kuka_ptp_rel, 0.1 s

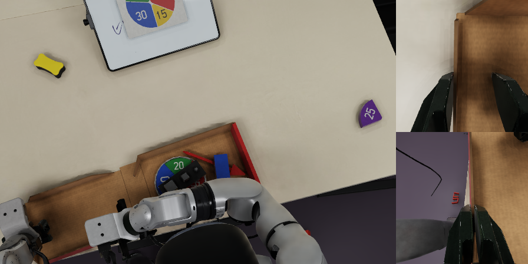R joints -61 -1 63 1 42 58 11, 163 187 40, -8 74 -67, 100 8 -3, 2. L joints -8 84 -18 -1 -95 45 11, 233 327 15, 42 3 -91, 9 -100 1, 35. Camera 63 10 929, 29 -8 -95, -27 -96 0

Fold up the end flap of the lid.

R: PTP_REL {A1 0.03, A2 0.02, A3 -0.01, A4 -0.01, A5 -0.04, A6 0.02, A7 0.15}
R: GRIP(0.0)
L: PTP_REL {A1 0.37, A2 -0.34, A3 1.08, A4 -0.12, A5 0.80, A6 0.65, A7 -0.36}
